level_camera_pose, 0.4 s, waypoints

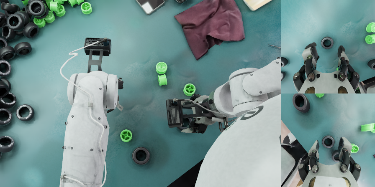R 122 914 187, -51 86 -7, -8 4 100, 65. L -101 901 297, 0 92 40, 100 1 -3, 64. Camera 961, 0 96 28, 100 0 0
R531728297449586493492504600065 L475725324500592540600501497064

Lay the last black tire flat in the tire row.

R524722317458590513539505592048 L474725324500592540600502497065
